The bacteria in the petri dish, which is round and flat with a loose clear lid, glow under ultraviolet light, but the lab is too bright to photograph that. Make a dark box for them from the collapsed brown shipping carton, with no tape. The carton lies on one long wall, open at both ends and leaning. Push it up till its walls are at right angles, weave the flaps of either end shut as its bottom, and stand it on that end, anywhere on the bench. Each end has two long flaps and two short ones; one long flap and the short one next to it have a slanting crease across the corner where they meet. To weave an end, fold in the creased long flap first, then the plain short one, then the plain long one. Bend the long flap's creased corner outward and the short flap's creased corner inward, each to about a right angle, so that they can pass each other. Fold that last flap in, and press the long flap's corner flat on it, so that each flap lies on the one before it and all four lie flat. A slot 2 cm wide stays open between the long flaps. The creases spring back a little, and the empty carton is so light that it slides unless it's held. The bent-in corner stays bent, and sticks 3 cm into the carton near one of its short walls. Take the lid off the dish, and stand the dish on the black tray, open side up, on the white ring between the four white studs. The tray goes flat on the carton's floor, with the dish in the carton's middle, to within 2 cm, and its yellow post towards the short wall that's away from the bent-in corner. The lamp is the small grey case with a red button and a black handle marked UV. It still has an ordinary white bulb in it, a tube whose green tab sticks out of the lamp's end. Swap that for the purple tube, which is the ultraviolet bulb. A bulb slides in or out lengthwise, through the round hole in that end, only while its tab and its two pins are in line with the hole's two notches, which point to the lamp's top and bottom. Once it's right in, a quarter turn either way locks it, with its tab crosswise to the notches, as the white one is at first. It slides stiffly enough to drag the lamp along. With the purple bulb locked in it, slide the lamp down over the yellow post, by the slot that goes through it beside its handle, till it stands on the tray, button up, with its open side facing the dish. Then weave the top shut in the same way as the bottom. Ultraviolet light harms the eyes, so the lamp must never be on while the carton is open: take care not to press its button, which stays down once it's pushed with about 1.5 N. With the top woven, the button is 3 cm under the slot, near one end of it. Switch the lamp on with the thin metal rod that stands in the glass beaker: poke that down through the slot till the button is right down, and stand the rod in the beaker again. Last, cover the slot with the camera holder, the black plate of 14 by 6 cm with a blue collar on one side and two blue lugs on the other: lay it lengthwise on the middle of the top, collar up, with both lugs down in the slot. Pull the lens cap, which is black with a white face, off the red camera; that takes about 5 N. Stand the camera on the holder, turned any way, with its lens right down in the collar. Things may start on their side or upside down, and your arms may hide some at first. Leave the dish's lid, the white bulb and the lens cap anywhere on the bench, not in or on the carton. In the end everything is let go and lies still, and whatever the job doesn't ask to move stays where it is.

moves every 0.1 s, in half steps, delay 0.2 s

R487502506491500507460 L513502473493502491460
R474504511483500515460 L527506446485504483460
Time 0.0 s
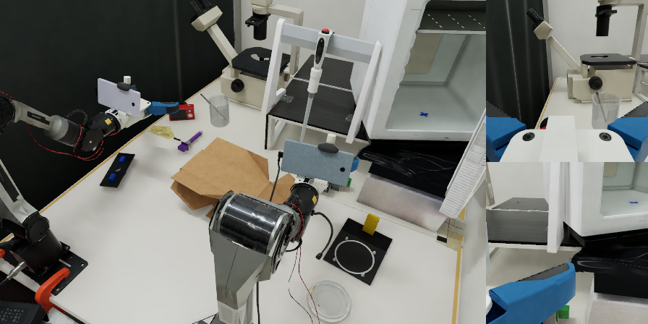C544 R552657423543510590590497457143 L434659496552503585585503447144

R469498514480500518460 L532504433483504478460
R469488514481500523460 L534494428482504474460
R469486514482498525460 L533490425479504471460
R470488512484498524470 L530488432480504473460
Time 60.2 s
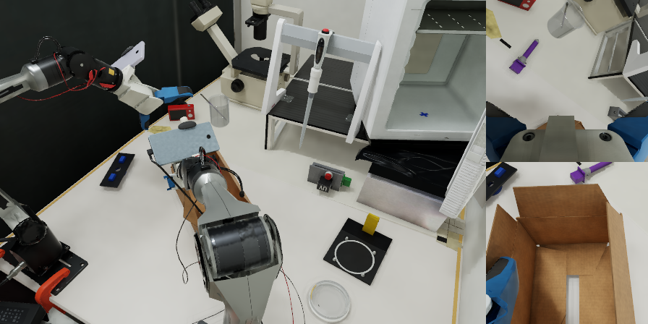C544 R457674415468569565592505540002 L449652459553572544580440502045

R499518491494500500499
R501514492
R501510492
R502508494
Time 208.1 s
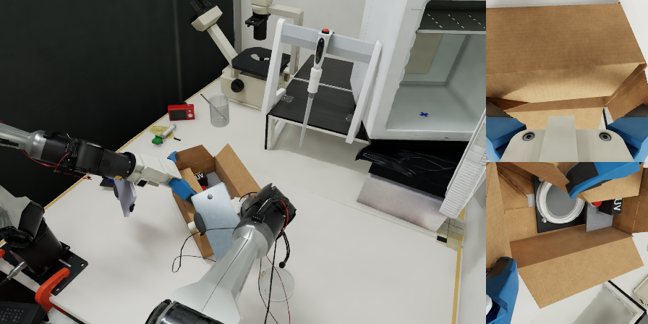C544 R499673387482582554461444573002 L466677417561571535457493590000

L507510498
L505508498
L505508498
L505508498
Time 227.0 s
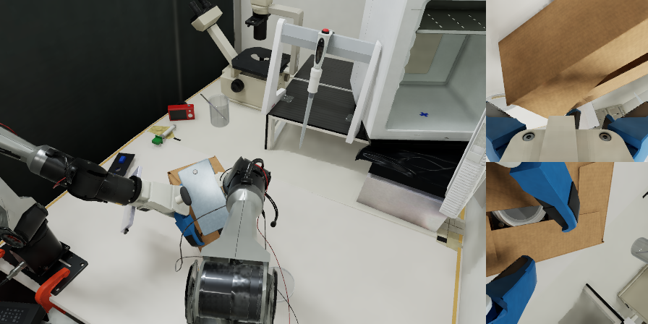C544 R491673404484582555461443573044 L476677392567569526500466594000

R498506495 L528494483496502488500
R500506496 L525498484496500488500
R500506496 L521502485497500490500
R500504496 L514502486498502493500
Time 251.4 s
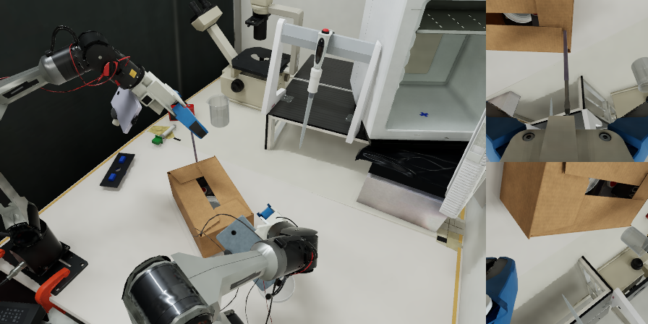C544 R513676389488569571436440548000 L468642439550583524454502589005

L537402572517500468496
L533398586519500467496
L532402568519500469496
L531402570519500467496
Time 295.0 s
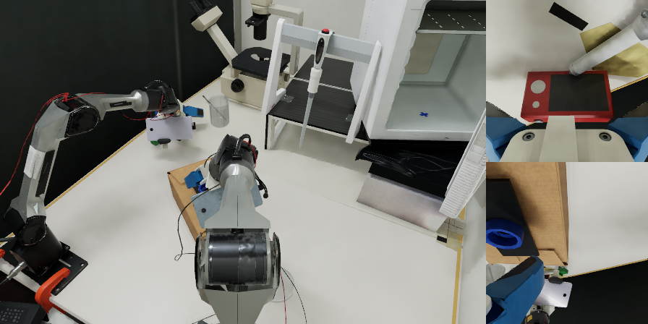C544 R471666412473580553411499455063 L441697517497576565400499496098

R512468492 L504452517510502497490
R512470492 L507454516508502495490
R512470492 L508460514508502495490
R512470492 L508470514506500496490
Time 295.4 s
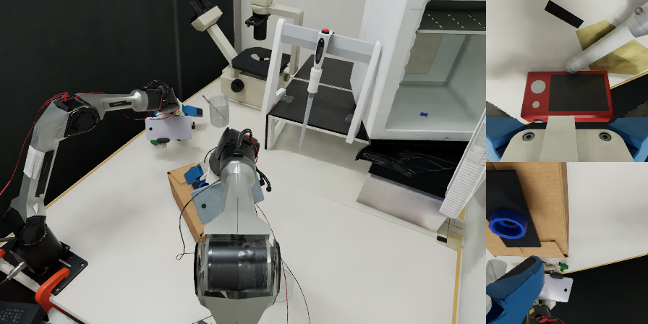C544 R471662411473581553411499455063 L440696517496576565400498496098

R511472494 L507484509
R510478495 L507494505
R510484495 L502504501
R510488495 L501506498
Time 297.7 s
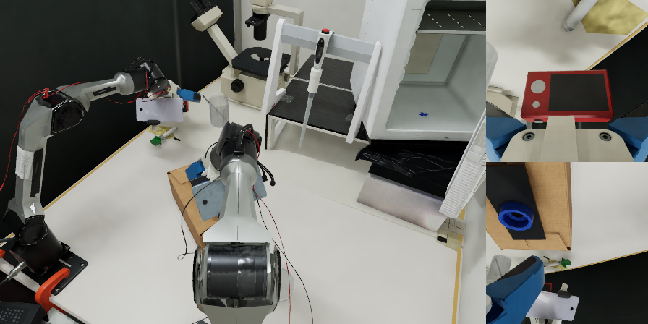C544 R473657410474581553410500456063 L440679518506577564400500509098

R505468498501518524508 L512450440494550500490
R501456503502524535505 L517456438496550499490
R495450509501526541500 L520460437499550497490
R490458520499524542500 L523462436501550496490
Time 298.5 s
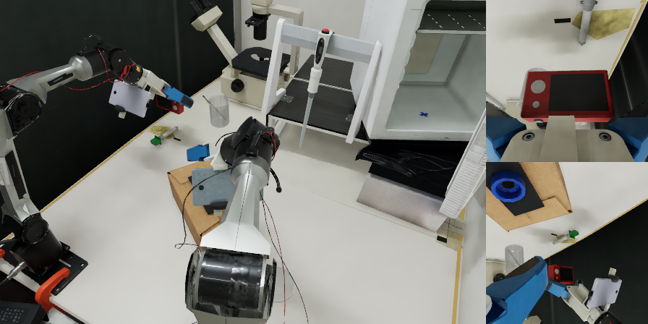C544 R475646413465571560407475475072 L444667497535582546420501559098

R487478544491516546500 L524456437514546486490
R488476547492516548500 L526454439517544483490
R488476547492514548500 L527450442520542482490
R488476547492512548500 L526452439522540481490
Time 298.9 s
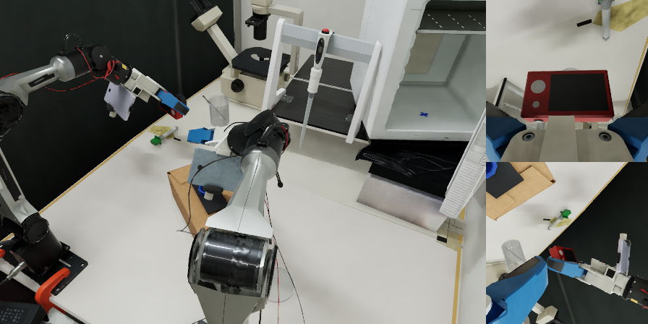C544 R475642421456564563413453486072 L447662485551578536440502580098

R486474546492512548500 L525450441525538480490
R487472544492510548500 L525450441528534478490
R487472544494510549500 L524448443528532477490
R487472544494508549500 L524448443531530475490
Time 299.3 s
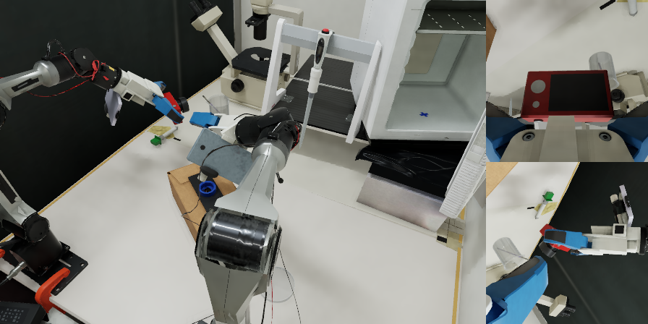C544 R475637429447554566426433495072 L451657473565570528463497593098

R488472547494508549500 L522448442533528474490
R490470548494506549500 L520448441533526474490
R490468548494506549500 L520448441535524475490
R492478531495504535500 L513460466522512481490
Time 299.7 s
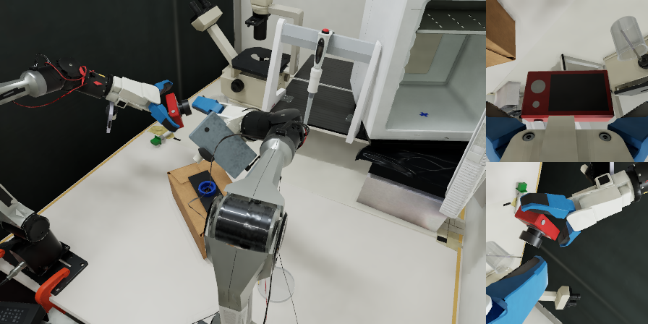C544 R475633436439542568445417502072 L455650461578558524483484597098

R492488516498502521500 L512464470522510483490
R493496506498498510500 L512466470520508482490
R495502502500498506500 L511468466520508482490
R495504502498498506500 L509472476512504485490
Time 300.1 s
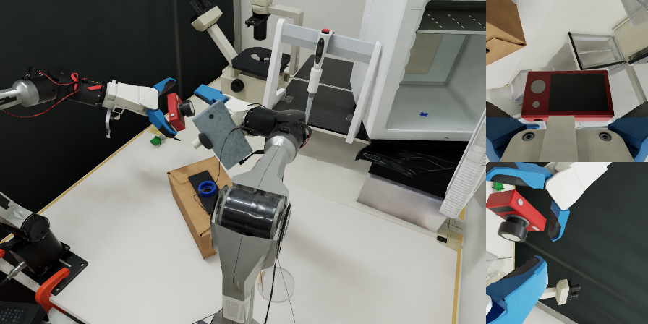C544 R475630441436533570459409505072 L457646453585547522493469595098

R495504502 L508474479509504487490
R496504500 L507476481509502487490
R496502500 L507478481509502488490
L508478484507502488490
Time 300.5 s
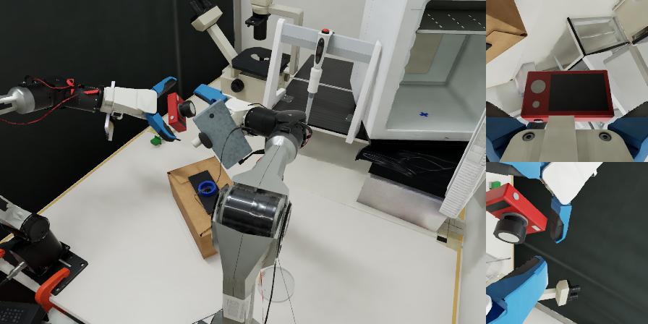C544 R475630441435532569460408505072 L458643448589541522496460591098

L508480486504502489490
L506482485504502489490
L506480483504502489490
L506482485504502491490
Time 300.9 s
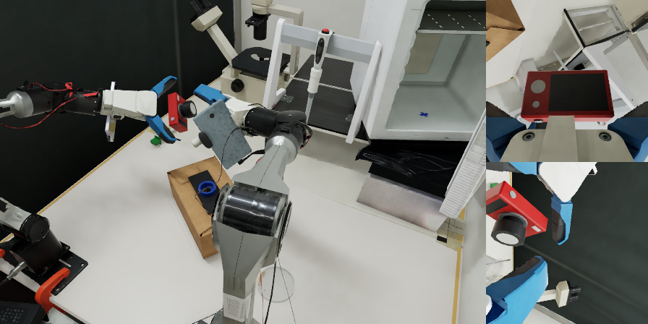C544 R474630441435532569461408505072 L459641446590536522497454589098

L504484489499500491490
L502486494497498492490
L501488496495498492490
L501488498494498493490
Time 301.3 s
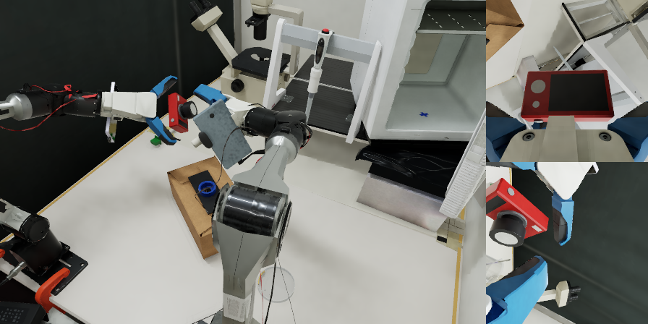C544 R474630441435532569461408505072 L460640444591534522498450587098

L501488498494496493490
L501490498496498494490
L501494498495498496490
hold
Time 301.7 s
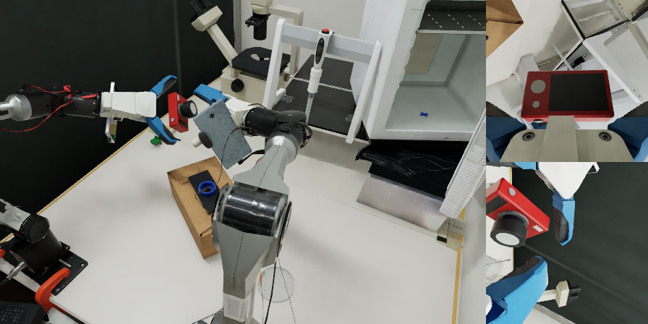C544 R474630441435532569461408505072 L460639443592533522497450587098

hold
hold
R486508508500498500500
R472514517500496500500
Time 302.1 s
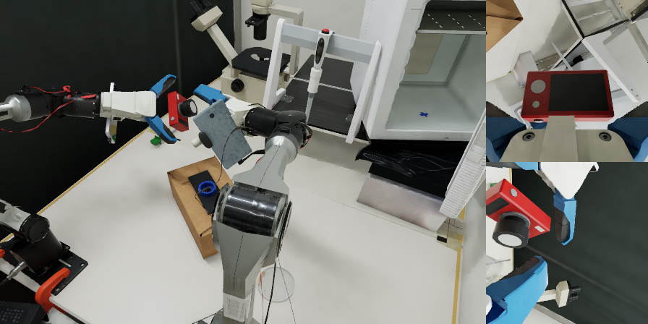C544 R474630441435532569461408505072 L460639443592532522496452587098

R465518523
R467514524501496498500
R476508523
R486502518
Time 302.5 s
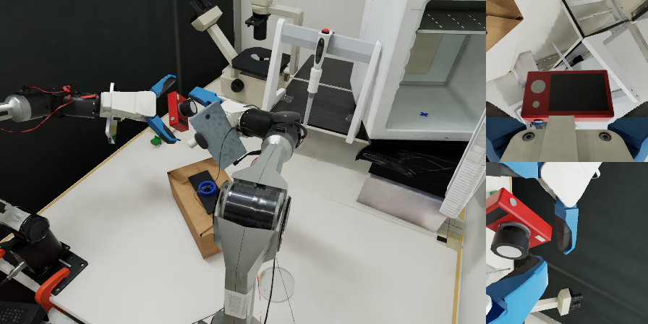C544 R470633443433532566462408506072 L460639443592532522495452588098

R490500515
R490500515
R490500515503500497500
R487502517
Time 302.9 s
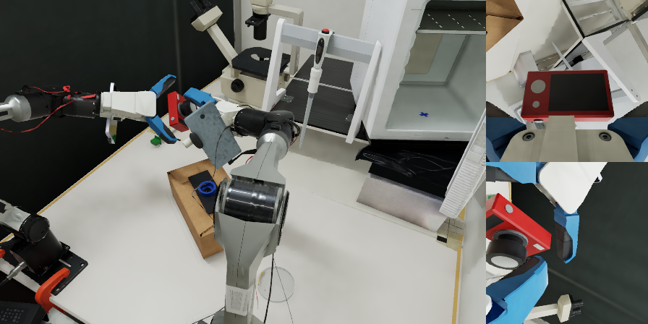C544 R467635445432533565462408506072 L460639443592532522495452588098

R488502515503498497500
R488502515
R493498512505500498489
R497496507505500498489
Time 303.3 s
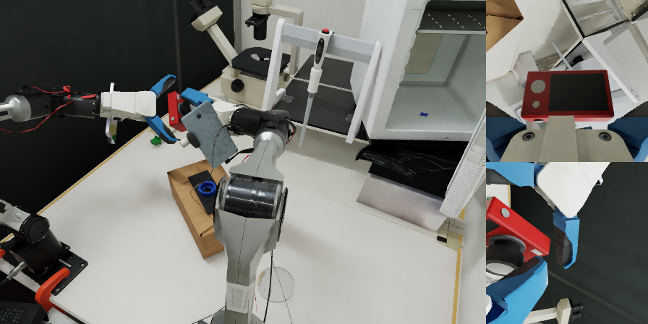C544 R465636446431533565462408506072 L460639443592532522495452588098

R502494507505502498494
R502496505
R502498505
R502498505
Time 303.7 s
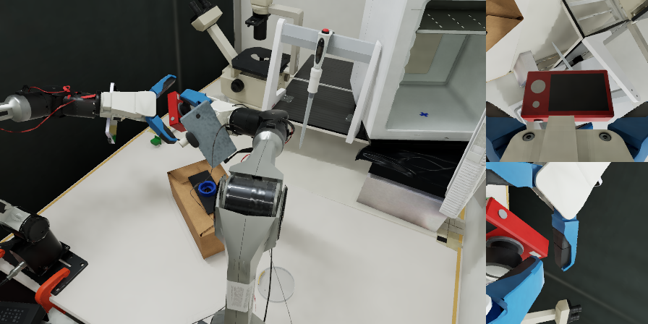C544 R464636447431532564462408505062 L460639443592532522495452588098

R501498503501500496489
R499500502501500498489
R500498500501500498495
hold
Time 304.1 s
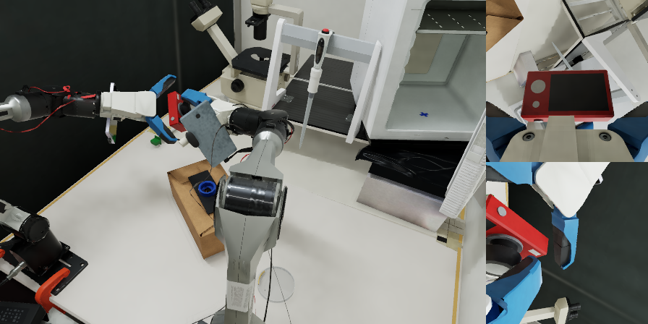C544 R464636448431532565462408505054 L460639443592532522495452588098

hold
hold
R500498500501500498489
R500500500500500500489
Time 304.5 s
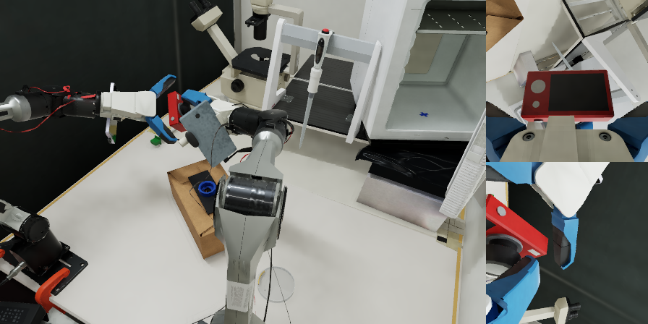C544 R464636448431532565461408505052 L460639443592532522495452588098

R500500500500500500494
hold
hold
hold
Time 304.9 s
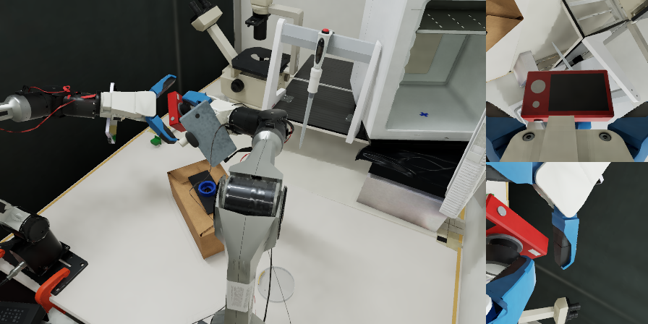C544 R464636448432532565461408505041 L460639443592532522495452588098

R500498500500500500489
R500498500500500500489
R500498500500500500490
hold
hold
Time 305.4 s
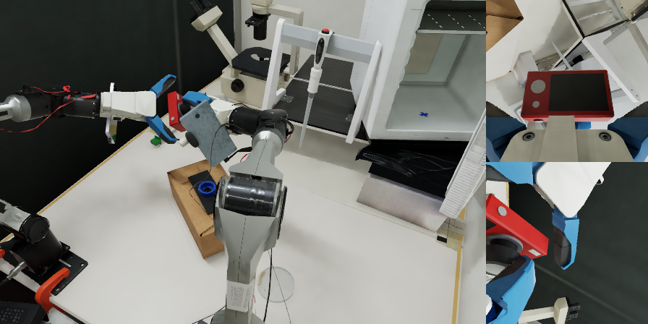C544 R464636448432532565461408504040 L460639443592532522495452588098

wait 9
R509496499 L495502502
R518492498 L489506502
R526488495 L481508504
R530486494 L480510501
R537486499 L481514505
R540490507 L482516512
R541490510503506499490 L483516517
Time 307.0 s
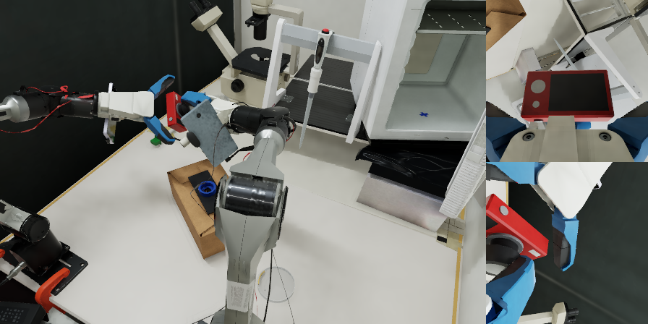C544 R464635446429533563461408504040 L459638442593530520497452588098

R525494501 L486510509
R519496496 L488510504
R515500495 L489510502
R515502495 L490506498
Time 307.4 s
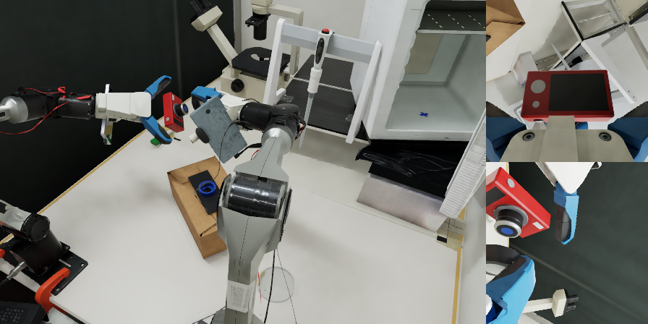C544 R470632447432532566460408503040 L456640444592531523495453588098

R512504496 L495502496
R508508497 L498500493
R503510497 L498500493
R501510498 L498500493
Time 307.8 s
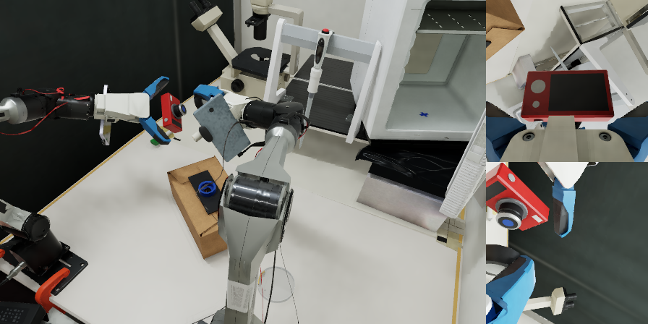C544 R472630447432532566460408503040 L455641445592532523494453588098

R501510498 L498500493
R501510498 L500500494
R503508499 L500500496
R503506499
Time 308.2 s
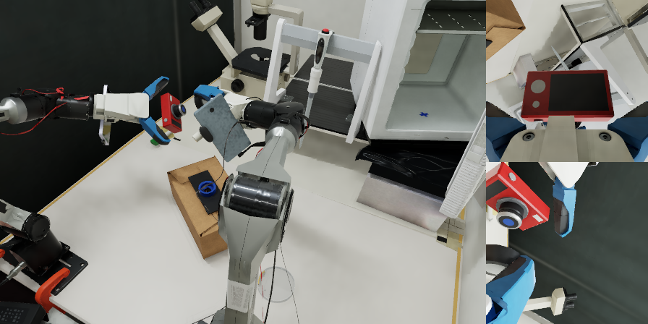C544 R472631447431532565460408503040 L455641444592532523495453588098

hold
hold
hold
R516520491505500487490 L505506491510508508490
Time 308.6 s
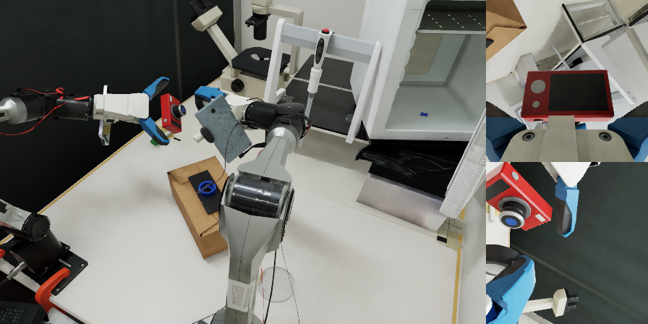C544 R472631447431532565460408504040 L455641444592531522495452588098

R535540481512500475490 L511510483519518518490
R549554474517498462490 L515510478529524524490
R554554471520496454490 L518510477533526526490
R556550472521494452490 L519516479530524527490
R555548474521494452490 L518518481530522527490
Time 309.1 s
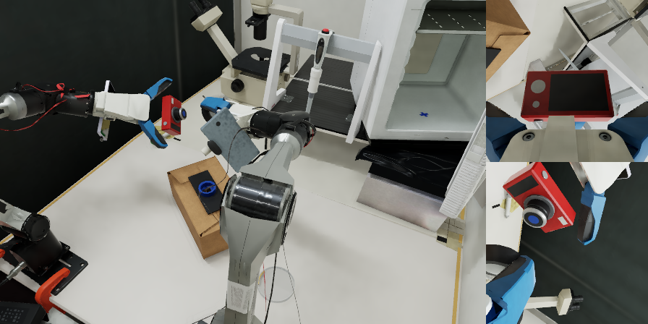C544 R477639444434538565450413500040 L456642441591537518508443582098

R557548475521492452490 L519516484531522525490
R558550473519492451490 L518516486531522525490
R559550474519490451490 L517516489534522524490
R559552474517488451490 L517516489534522524490
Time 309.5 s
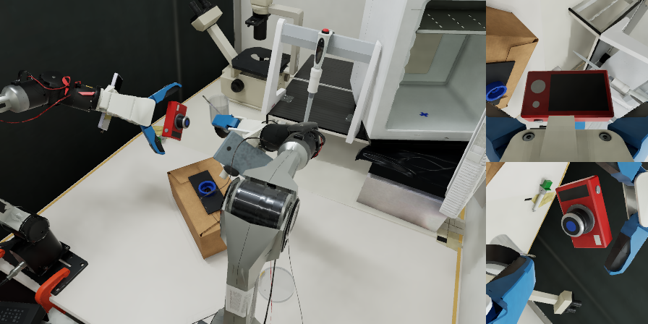C544 R485647439441547566431429489040 L458644436587548513528431567098

R559552474517486451490 L519514490534522524490
R560552472515484450490 L519512490534522522490
R560552472514482452490 L519512490534522522490
R560552472514482454490 L520512493535522520490
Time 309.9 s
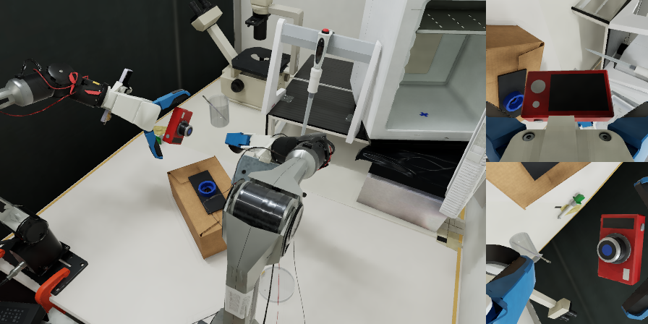C544 R494657433448555565417449478040 L460646432582557510547425548098

R560554472514480454490 L522510493536522518490
R558558471511478455490 L522510493538522519490
R560562472508476456490 L522508493538522519490
R560566472506476457490 L523506496538522517490
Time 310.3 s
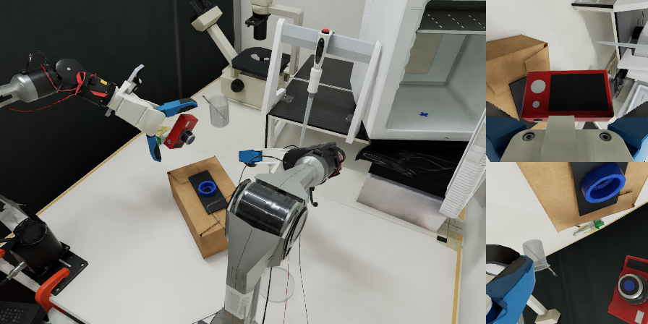C544 R502664428455562564411472465040 L461649428576565509561425525098

R542548480505484470490 L523506496539522515490
R521528489503492482490 L525506497539522515490
R508512497501498492490 L527504497541522516490
R504506500 L529502498542522514490
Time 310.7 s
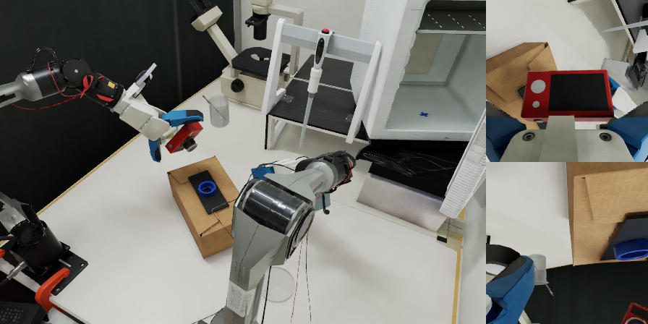C544 R510672424460568561412491453040 L462651425569571511572430501098

R502506501 L529502496542522512490
R502506501 L529502496541522511490
R502504501 L531498497541522510490
L535494498542524508490
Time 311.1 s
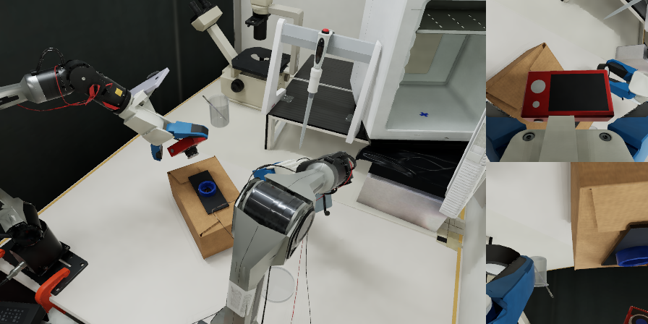C544 R510673423461569561412492453040 L464654421563576516577441475098

L536494497542524508490
L537492497542524508490
L538492495543526506490
L539492494543526506490
